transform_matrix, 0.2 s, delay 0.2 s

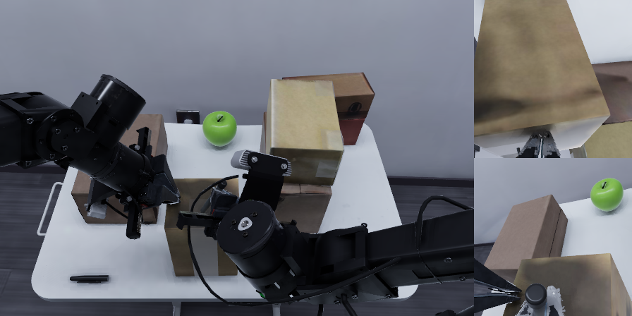R 206 7 228, 84 39 -37, 19 -86 -48, 8. L 228 78 191, 15 -51 -84, 99 1 17, 0. Camera -120 -4 698, 65 -3 -76, -2 -100 2
right matrix: 0.504 0.192 0.842 0.206 -0.331 -0.858 0.393 0.007 0.798 -0.477 -0.369 0.228; gripper: 0.008
left matrix: 0.081 0.986 0.148 0.228 0.858 0.007 -0.514 0.078 -0.507 0.169 -0.845 0.191; gripper: 0.000

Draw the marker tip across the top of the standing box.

right matrix: 0.541 0.208 0.815 0.192 -0.271 -0.874 0.403 0.006 0.796 -0.439 -0.416 0.213; gripper: 0.000
left matrix: 0.055 0.990 0.133 0.223 0.891 0.011 -0.453 0.090 -0.450 0.143 -0.881 0.175
